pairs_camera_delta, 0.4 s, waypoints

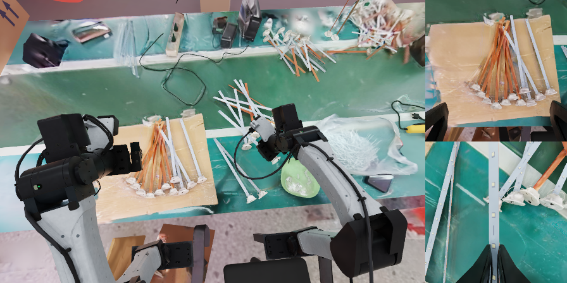R 173 17 759, -25 10 96, 73 -63 26, 9. L -240 34 553, -3 -11 99, 100 -10 2, 98. Camera 829, -1 -38 -93

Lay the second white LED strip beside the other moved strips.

R: position x=+8 y=+80 z=+7 rotation rx=+0.8 ry=-0.1 rz=+0.0 grip=-6 | L: position x=+0 y=+0 z=+0 rotation rx=+0.1 ry=+0.1 rz=+0.0
